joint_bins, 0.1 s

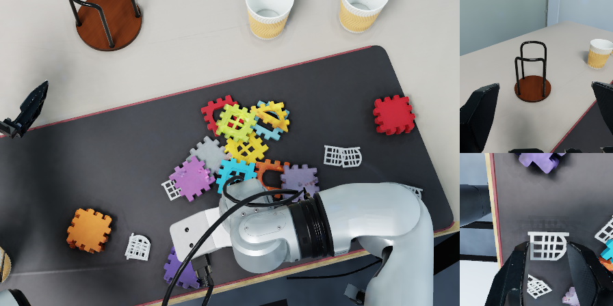R joints -81 -37 78 -23 9 85 67, 233 -54 40, -1 -1 -100, 99 11 -1, 30. L joints -63 37 7 54 -14 10 -58, 460 193 185, 77 -62 -15, -63 -78 0, 82. Camera 58 1 929, 32 -6 -95, -19 -98 0

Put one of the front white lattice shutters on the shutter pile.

128 128 128 128 128 128 128 81 128 128 128 128 128 128 128 255
